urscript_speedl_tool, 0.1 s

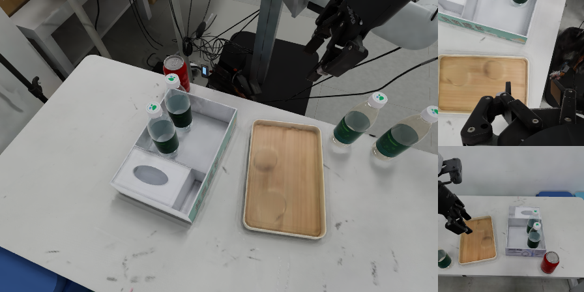R 168 330 342, -36 93 2, 6 0 100, 59. Camera 595, 0 89 46, 100 0 0

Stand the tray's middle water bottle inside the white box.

speedl(in_tool([-0.237, -0.016, -0.111, 0.00, 0.00, 0.00]), a=5)
rq_move(77)
